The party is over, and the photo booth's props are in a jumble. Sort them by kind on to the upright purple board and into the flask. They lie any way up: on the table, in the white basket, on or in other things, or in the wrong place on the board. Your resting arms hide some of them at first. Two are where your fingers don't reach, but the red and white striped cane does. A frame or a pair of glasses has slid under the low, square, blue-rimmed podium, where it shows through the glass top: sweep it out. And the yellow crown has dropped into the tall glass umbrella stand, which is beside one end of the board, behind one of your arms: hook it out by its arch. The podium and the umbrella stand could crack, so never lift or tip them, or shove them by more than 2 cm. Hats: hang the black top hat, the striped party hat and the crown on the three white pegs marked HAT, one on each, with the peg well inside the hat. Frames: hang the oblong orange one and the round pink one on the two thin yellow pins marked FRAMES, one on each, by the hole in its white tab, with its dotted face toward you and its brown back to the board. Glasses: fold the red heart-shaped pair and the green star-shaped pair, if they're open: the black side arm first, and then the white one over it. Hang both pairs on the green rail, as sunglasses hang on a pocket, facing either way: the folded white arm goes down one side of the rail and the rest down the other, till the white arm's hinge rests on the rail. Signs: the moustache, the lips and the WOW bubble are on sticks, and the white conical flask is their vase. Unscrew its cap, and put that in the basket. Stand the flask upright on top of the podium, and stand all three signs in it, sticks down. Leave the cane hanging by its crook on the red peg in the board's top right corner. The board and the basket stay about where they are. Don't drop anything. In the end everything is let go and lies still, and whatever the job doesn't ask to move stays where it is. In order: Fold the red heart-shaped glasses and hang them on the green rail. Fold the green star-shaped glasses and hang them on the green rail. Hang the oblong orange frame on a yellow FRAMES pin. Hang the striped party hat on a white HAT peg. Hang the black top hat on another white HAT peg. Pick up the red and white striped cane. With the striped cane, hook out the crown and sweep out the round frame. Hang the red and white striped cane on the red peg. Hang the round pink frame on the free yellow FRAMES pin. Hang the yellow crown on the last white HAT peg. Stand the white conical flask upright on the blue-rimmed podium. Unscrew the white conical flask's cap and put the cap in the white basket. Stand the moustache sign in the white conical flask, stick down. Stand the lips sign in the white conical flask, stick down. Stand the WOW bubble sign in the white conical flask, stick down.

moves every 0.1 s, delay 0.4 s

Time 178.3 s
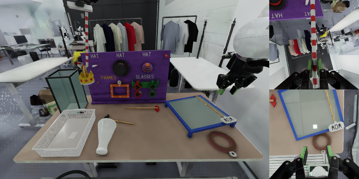C529 R600573370500597525600501499045e587510234 L447479413471545585404480478012e396502274

L522516491501504498490
L521517492501504498490
L522517494501505498490
L522518494501505498490
L520519496501506498490
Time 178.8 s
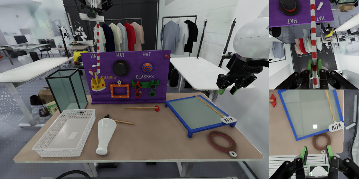C529 R600573370500597525600501499045e587510234 L461489408479545587402484485012e395502271

L521518496502507498490
L520519496501506498490
L519520498501507498490
L521519499501509497490
L519522499501508498490
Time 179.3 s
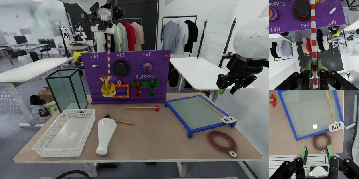C529 R600573370500597525600501499045e587510234 L472498405490545589401487495012e394502269

L519522499500508498490
L522520498501509498490
L520521500501508498490
L519522501501508498490
L522521500501509497490
